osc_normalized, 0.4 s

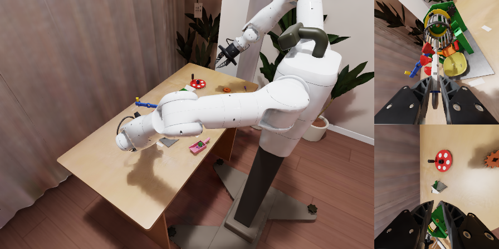R 469 -319 221, 56 36 -75, -76 -14 -64, 17. L 532 223 140, 41 -77 -50, -69 10 -72, 18. Camera -54 745 856, 41 -59 -69, -82 -57 0

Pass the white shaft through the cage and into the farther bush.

[0.000, 0.000, 0.000, 0.000, 0.000, 0.000, 0.62, 0.001, 0.003, -0.033, 0.014, 0.004, -0.015, 1.00]
